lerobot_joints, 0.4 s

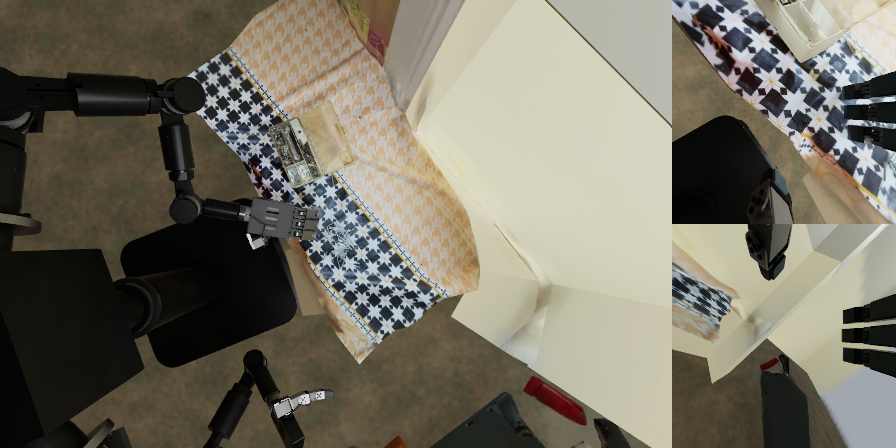R joints 95 -73 -123 -49 86 -126 -10, 344 -468 196, 92 0 -39, -1 100 -3, 114, tips -112 -40 144, -161 -174 131, -136 -196 131, -109 -214 123. L joints -137 -73 19 89 31 -73 85, 369 65 24, -18 18 -97, 98 13 -15, 114, tips -112 42 144, -158 169 120, -132 191 123, -106 212 122. Camera 519 -35 1200, 2 4 -100, 93 -37 0
{"right_j1.pos": 95.2, "right_j2.pos": -72.6, "right_j3.pos": -123.4, "right_j4.pos": -48.8, "right_j5.pos": 86.2, "right_j6.pos": -126.1, "right_j7.pos": -10.4, "right_grip.pos": 100, "right_thumb_x.pos": -111.7, "right_thumb_y.pos": -40.4, "right_thumb_z.pos": 144.2, "right_index_x.pos": -161.4, "right_index_y.pos": -173.5, "right_index_z.pos": 130.6, "right_middle_x.pos": -136.3, "right_middle_y.pos": -195.7, "right_middle_z.pos": 130.5, "right_ring_x.pos": -109.2, "right_ring_y.pos": -214.1, "right_ring_z.pos": 122.9, "left_j1.pos": -137.1, "left_j2.pos": -72.9, "left_j3.pos": 19.2, "left_j4.pos": 89.0, "left_j5.pos": 31.3, "left_j6.pos": -73.4, "left_j7.pos": 85.5, "left_grip.pos": 100, "left_thumb_x.pos": -112.1, "left_thumb_y.pos": 41.9, "left_thumb_z.pos": 143.8, "left_index_x.pos": -157.9, "left_index_y.pos": 169.1, "left_index_z.pos": 119.9, "left_middle_x.pos": -132.4, "left_middle_y.pos": 190.9, "left_middle_z.pos": 122.7, "left_ring_x.pos": -106.4, "left_ring_y.pos": 211.6, "left_ring_z.pos": 121.7}

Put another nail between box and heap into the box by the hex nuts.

{"right_j1.pos": 95.2, "right_j2.pos": -72.6, "right_j3.pos": -123.4, "right_j4.pos": -48.8, "right_j5.pos": 86.2, "right_j6.pos": -126.1, "right_j7.pos": -10.4, "right_grip.pos": 100, "right_thumb_x.pos": -111.7, "right_thumb_y.pos": -40.4, "right_thumb_z.pos": 144.2, "right_index_x.pos": -160.7, "right_index_y.pos": -172.7, "right_index_z.pos": 131.0, "right_middle_x.pos": -135.7, "right_middle_y.pos": -195.0, "right_middle_z.pos": 130.9, "right_ring_x.pos": -109.0, "right_ring_y.pos": -213.8, "right_ring_z.pos": 123.0, "left_j1.pos": -134.0, "left_j2.pos": -78.9, "left_j3.pos": 15.6, "left_j4.pos": 84.3, "left_j5.pos": 30.1, "left_j6.pos": -79.5, "left_j7.pos": 87.4, "left_grip.pos": 100, "left_thumb_x.pos": -111.5, "left_thumb_y.pos": 42.5, "left_thumb_z.pos": 143.6, "left_index_x.pos": -157.9, "left_index_y.pos": 169.0, "left_index_z.pos": 119.6, "left_middle_x.pos": -132.6, "left_middle_y.pos": 191.2, "left_middle_z.pos": 122.9, "left_ring_x.pos": -106.9, "left_ring_y.pos": 212.2, "left_ring_z.pos": 121.4}
